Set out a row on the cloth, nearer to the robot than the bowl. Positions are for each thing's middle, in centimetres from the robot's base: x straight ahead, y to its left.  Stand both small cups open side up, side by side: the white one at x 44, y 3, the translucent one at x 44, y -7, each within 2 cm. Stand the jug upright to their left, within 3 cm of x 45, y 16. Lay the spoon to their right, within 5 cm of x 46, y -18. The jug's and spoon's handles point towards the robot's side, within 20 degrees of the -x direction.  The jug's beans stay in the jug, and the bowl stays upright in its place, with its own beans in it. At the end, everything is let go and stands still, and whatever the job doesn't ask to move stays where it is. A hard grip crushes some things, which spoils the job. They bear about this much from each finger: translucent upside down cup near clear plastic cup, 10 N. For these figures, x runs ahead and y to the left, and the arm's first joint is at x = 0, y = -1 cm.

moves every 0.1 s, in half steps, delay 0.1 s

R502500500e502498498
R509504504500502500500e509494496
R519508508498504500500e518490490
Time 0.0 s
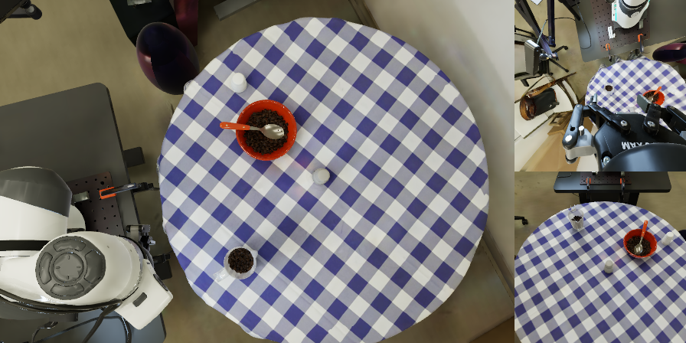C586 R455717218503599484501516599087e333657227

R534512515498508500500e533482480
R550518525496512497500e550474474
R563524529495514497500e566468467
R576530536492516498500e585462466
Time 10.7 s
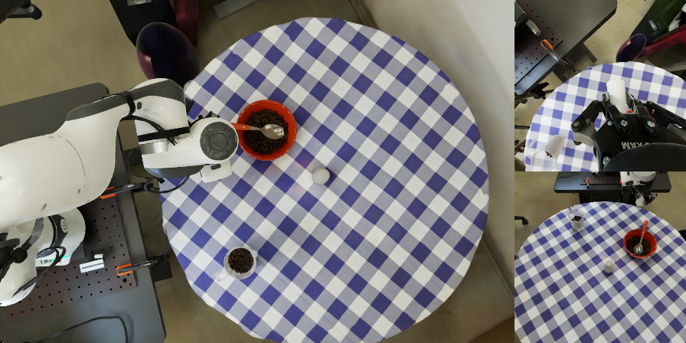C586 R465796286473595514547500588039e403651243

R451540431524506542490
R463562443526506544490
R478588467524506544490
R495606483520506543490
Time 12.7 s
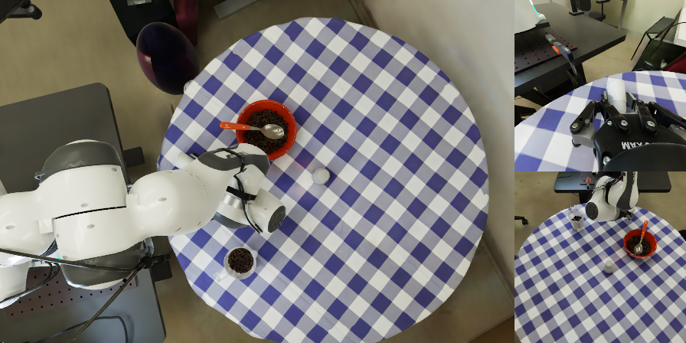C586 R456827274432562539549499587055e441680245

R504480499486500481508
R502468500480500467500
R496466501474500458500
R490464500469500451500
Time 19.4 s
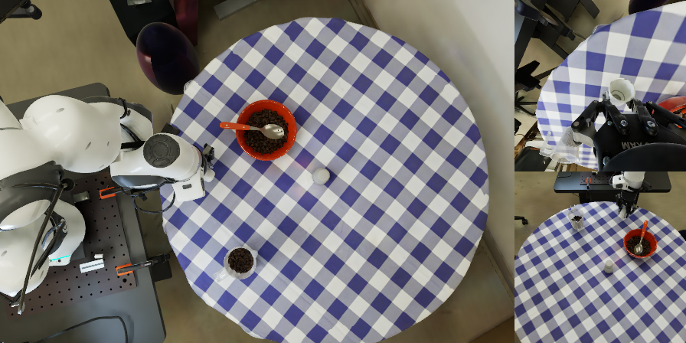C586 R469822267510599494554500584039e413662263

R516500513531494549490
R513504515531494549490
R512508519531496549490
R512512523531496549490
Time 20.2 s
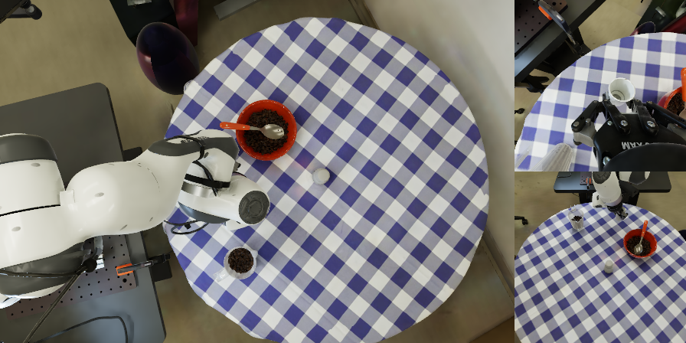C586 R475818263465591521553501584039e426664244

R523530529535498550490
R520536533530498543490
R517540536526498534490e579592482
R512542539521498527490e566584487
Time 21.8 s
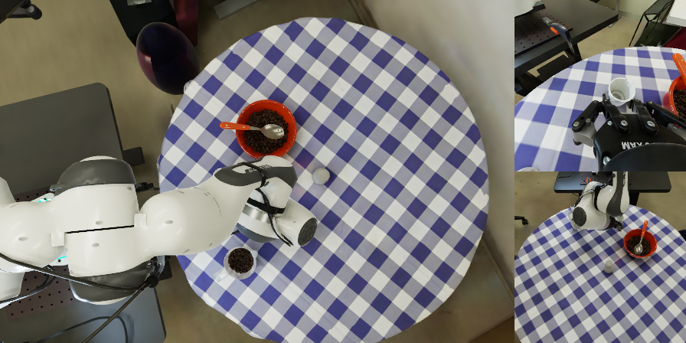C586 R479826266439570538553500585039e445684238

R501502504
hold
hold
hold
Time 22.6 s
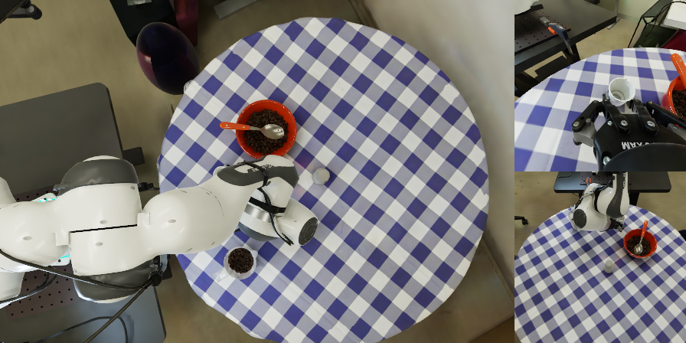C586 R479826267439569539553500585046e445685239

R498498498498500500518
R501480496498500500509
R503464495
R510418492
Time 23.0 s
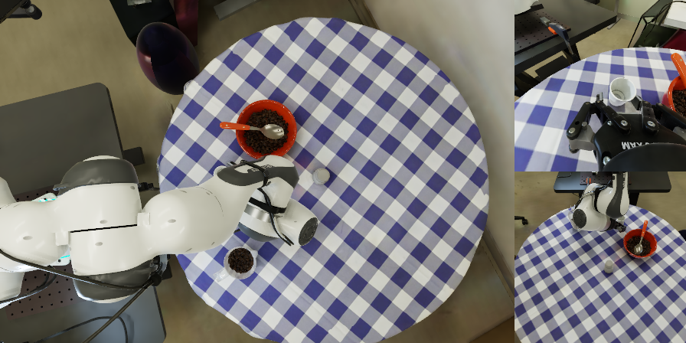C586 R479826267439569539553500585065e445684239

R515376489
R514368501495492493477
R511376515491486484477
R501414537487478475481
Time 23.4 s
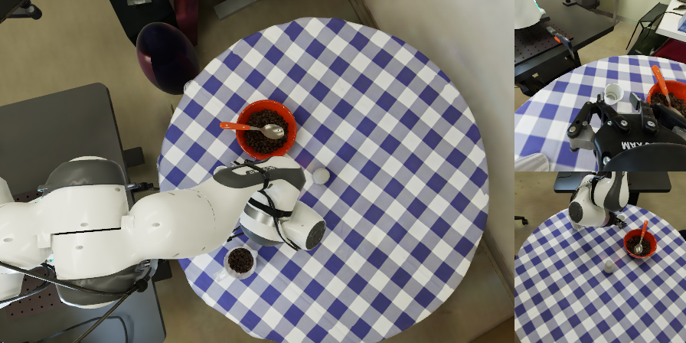C586 R484811267441571539551496586051e439677239

R488448557482472468491
R484474566479468463500
R486486569478466459500
R488488567480466457500
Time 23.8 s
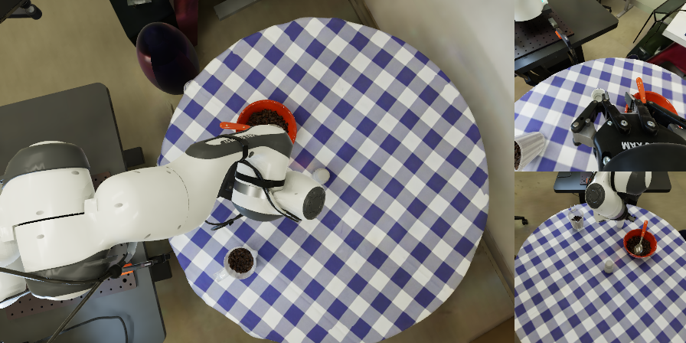C586 R485804276448581527538494592041e432669243

R493484564481468455500
R496480560483468456500
R497480555484470458500
R497482536488478467500
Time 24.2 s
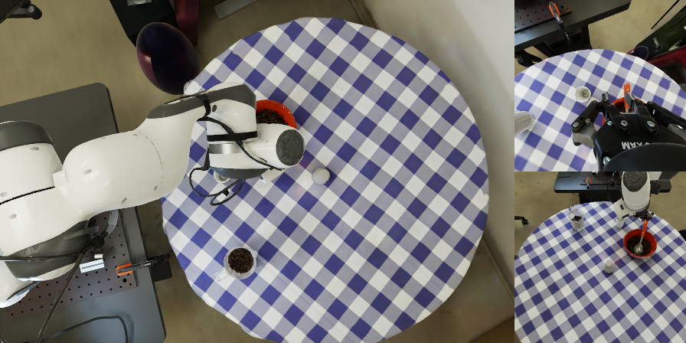C586 R485804290465593511517495598041e424664250

R496486530490482471500
R499492522489484473500
R499494522491486476500
R498496520492488480500
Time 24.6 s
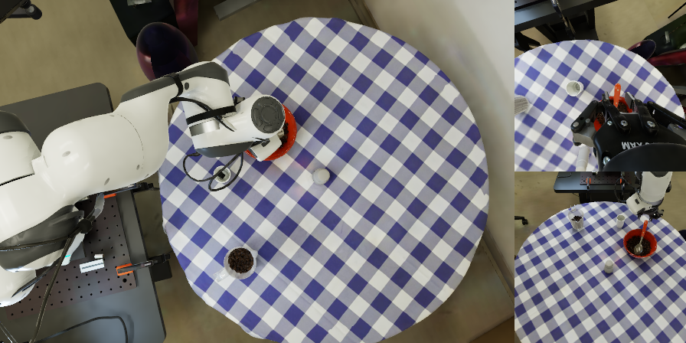C586 R486803296476597504507498600041e420662253

R495500513493492484500
R497504504494496489500
R496508499496498491500
R498512498497500493500
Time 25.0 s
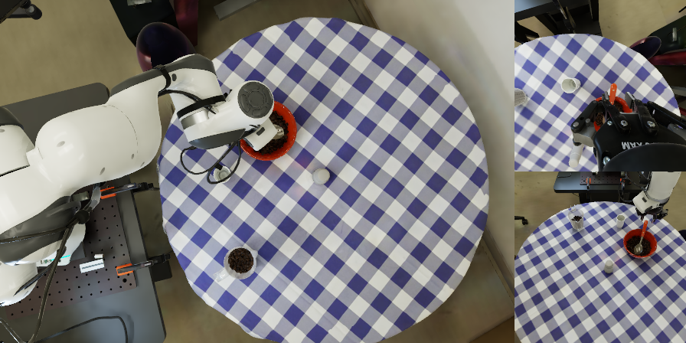C586 R485804298480598502503499600042e419662255

R498516498497500493500
R498516500497500493500
R500514502497500493500
R500510502497500495500
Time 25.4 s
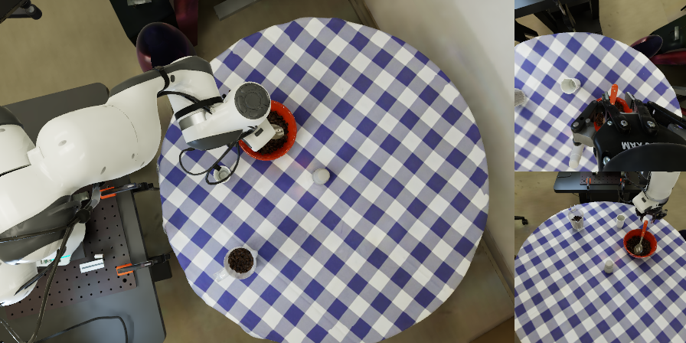C586 R485806298481598502503499600042e419662255

R502506502
R502504500
hold
hold
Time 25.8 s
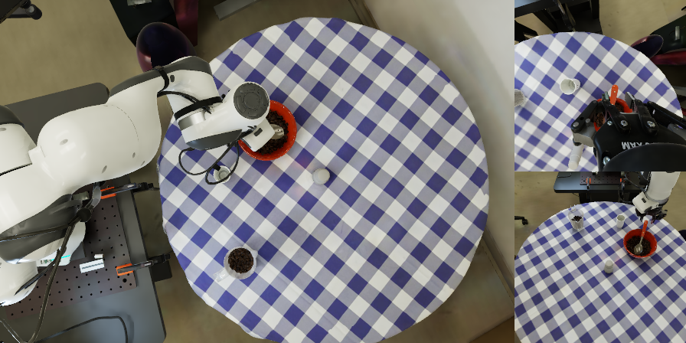C586 R485806298481598501503499600042e419662255

hold
hold
hold
hold
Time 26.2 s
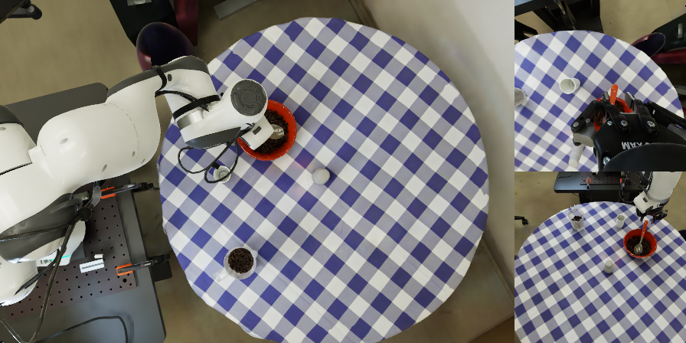C586 R485806298483599500503500600042e419662255

hold
hold
hold
hold
hold
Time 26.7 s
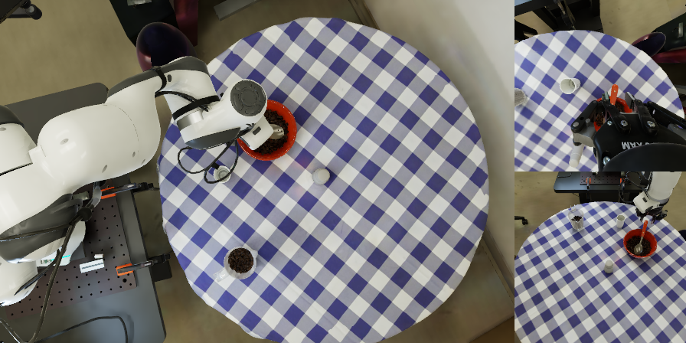C586 R485807298483599500503500600042e419662255

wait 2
R498512502
R495528503
R493542503
R491550502
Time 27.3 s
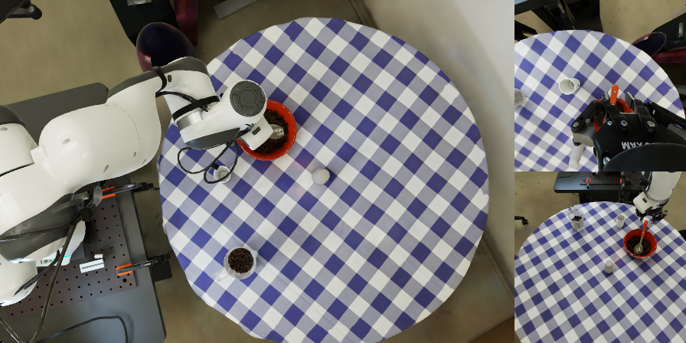C586 R485808298483599500503500600042e420663255

R496540501500502500460
R498526502500502500460
R502512502500502500462
R502502502502502500471
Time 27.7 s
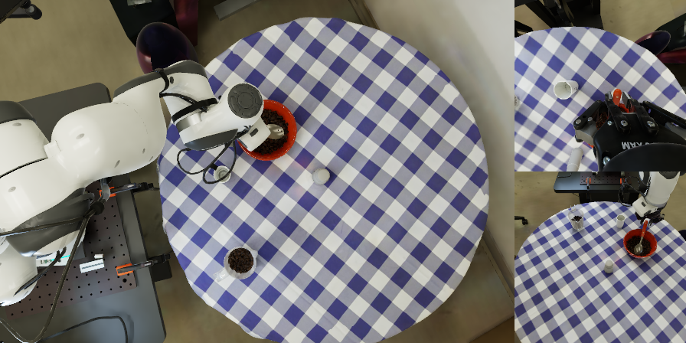C586 R483814298483599500503501600019e422665257

R504486503502502500481
R502474502502502500482
R501442504502502500482
R499412504
R496408501
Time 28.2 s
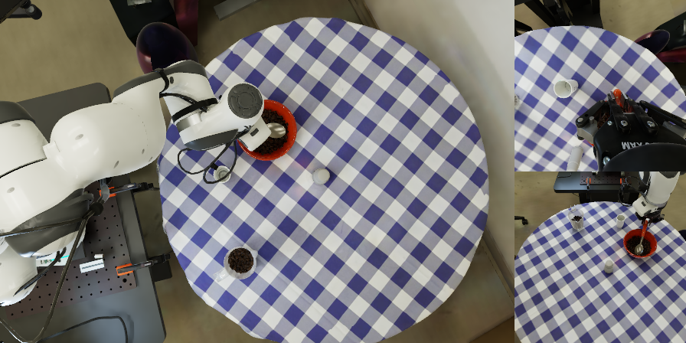C586 R484812298484599500503500600018e421664256

R492414498
R489440494
R487466491
R486484489
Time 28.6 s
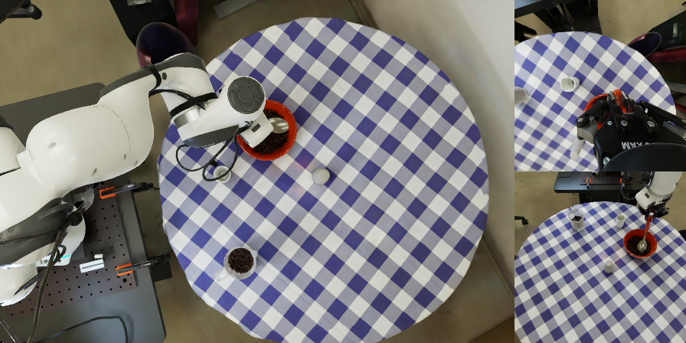C586 R485801300485599502503499600018e416660253

R486492489
R488492489
R490490490
R493490493
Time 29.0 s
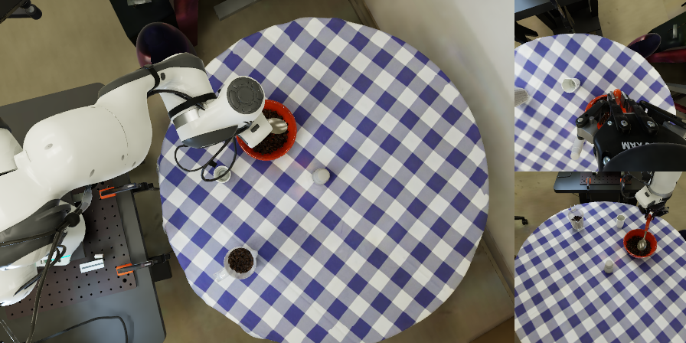C586 R485801299484599501504499600018e416659253

R495490493
R497492495
R496496499
hold
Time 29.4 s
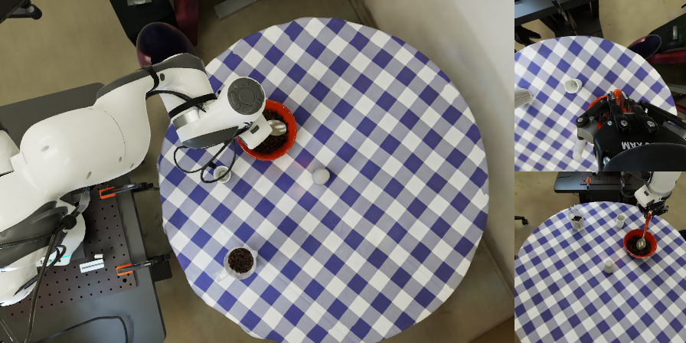C586 R484800298483599501504500600018e415659253

hold
hold
hold
hold
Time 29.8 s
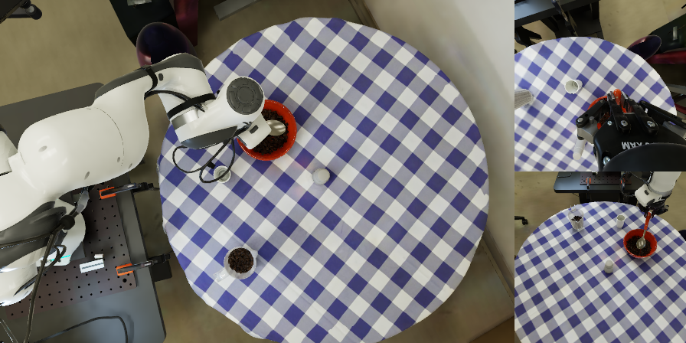C586 R483800298483599501504500600018e415659252

hold
hold
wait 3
R501496486498498498490
R500490471499498496490
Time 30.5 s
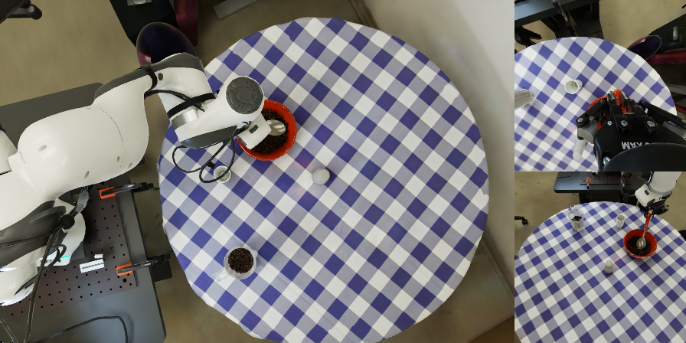C586 R484800298483599500503500600018e414658252

R495490444496496491490
R489492422495496487490
R486496407495494483490
R481500404496494481490
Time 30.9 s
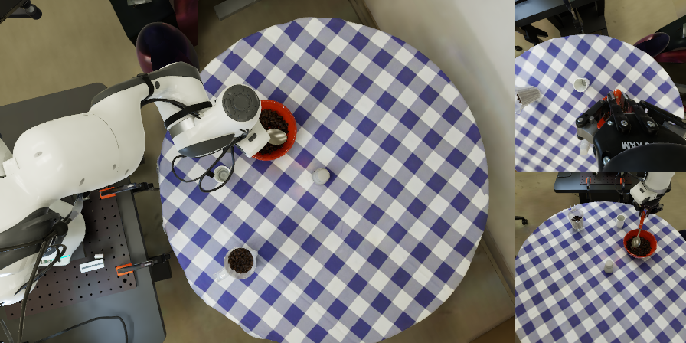C586 R484799290487599497502503600018e413657250

R479500404496492481490
R479500404496492481490
R481500404496492481490
R483502405496492481490
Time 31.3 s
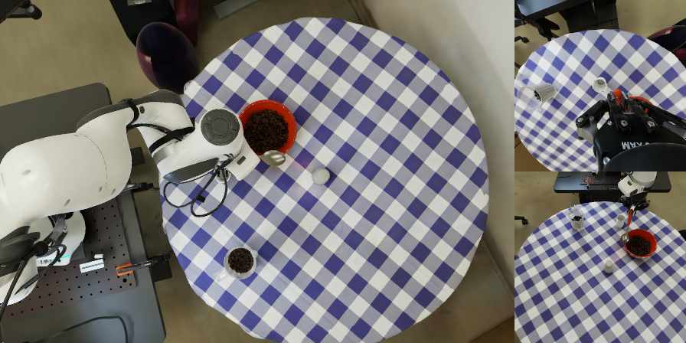C586 R482801273497600492499508600018e408653245

R482506407495494483490
R484510407495494483490
R486518409497494483490
R486524411497494483490
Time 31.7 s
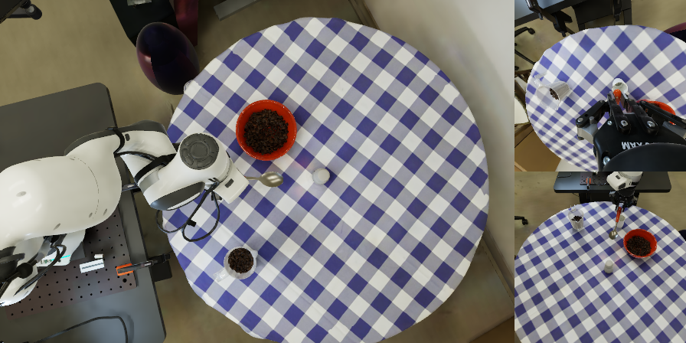C586 R480803259505599488496513599018e406652241

R485530413497494483490
R486536418499496485490
R490542420498496487490
R491548423498496487490
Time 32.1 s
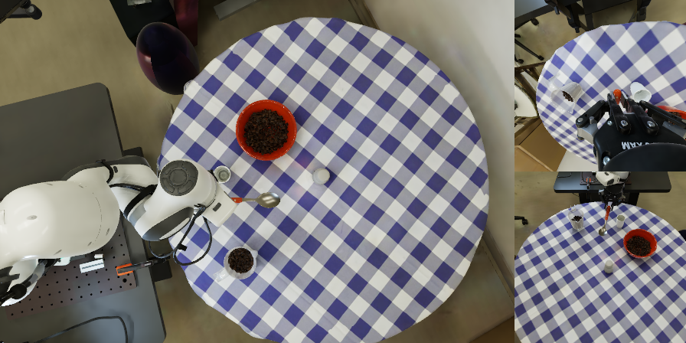C586 R478807247512598485494515599018e407652239

R495552423497496487490
R495556425496494489490
R498562430494494491490
R503562437493496493490
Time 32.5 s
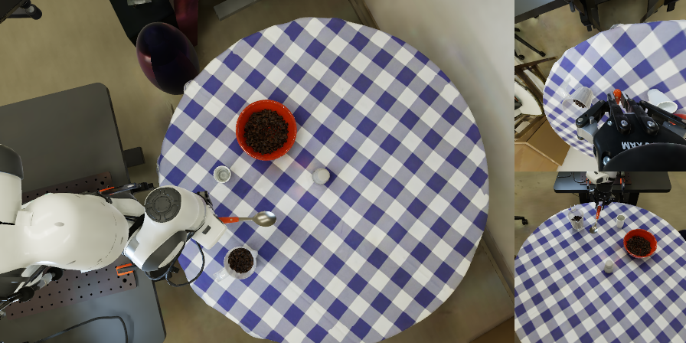C586 R475813233519597485494516598018e414657245

R507558448493496494490
R511554457495496495490
R517548465495496497490
R521542470
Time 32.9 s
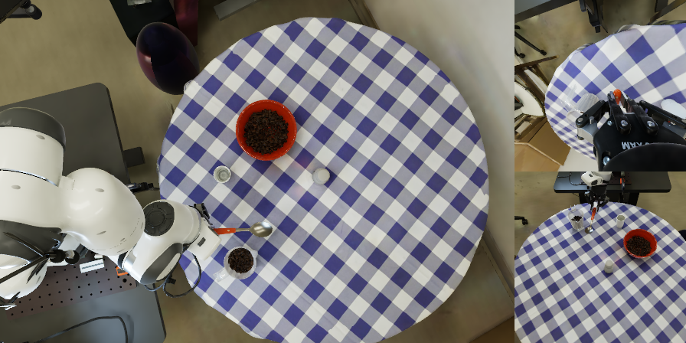C586 R473820227521596484493518598018e422665255

R522536474
R521532480
R518530481
R515524487
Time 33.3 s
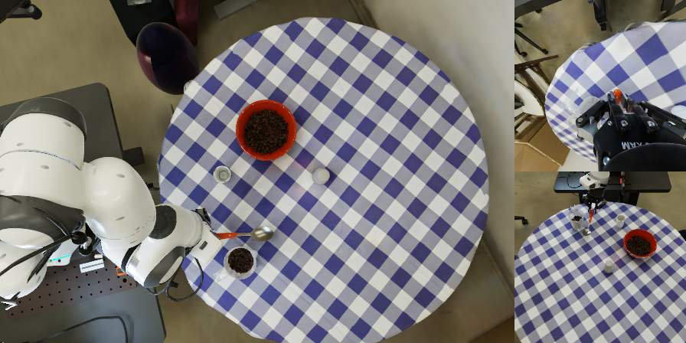C586 R474823224521596482492520598018e426670260

R515526489
R514526491
R514528491
R514524493
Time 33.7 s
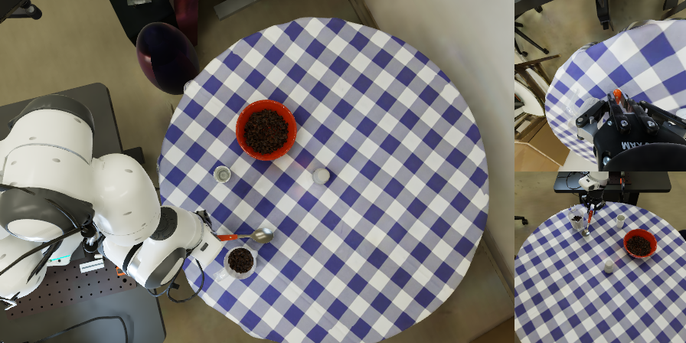C586 R475825223521596482492520598018e429673262

R513520495
R513516497
R513514497
R513514497
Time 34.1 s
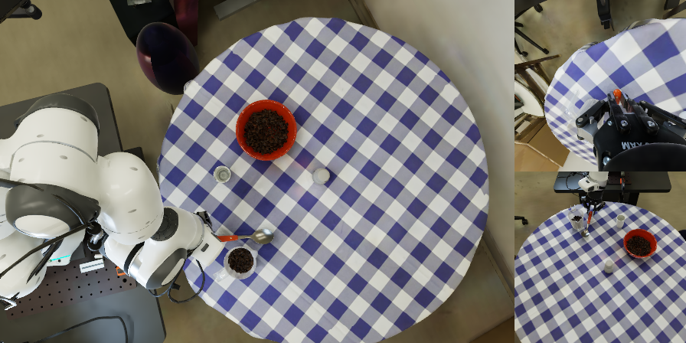C586 R475827223522596482492520598018e430675262

R509512496
R507508497
R502504498
hold
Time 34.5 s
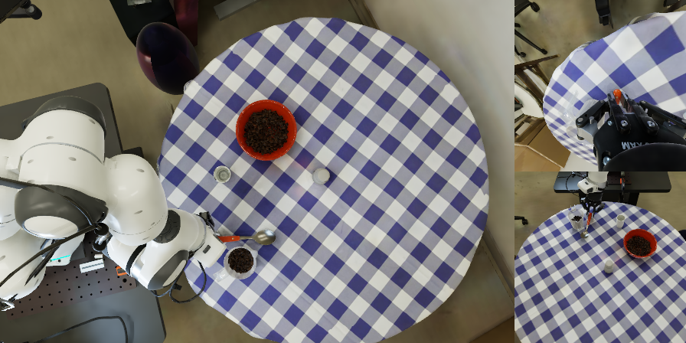C586 R476828222522596483493519598018e432677262

hold
hold
hold
hold
